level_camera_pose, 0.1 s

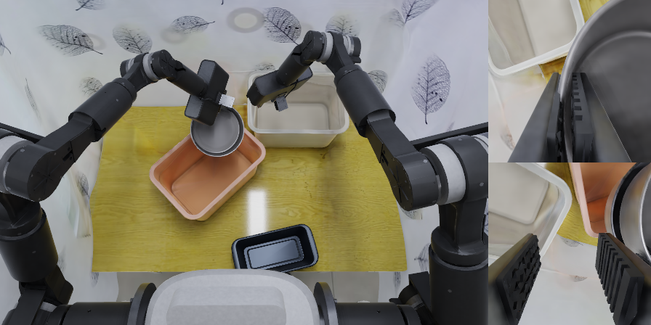R 44 838 481, -27 95 13, -86 -18 -48, 36. L -62 867 477, 40 91 15, -31 29 -91, 5. Camera 1182, -1 94 34, 100 2 0
R511709370473595513414482452036 L485717369540591515469529409005

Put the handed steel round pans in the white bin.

R510709370473595513414482452035 L486716376539587530495534406000
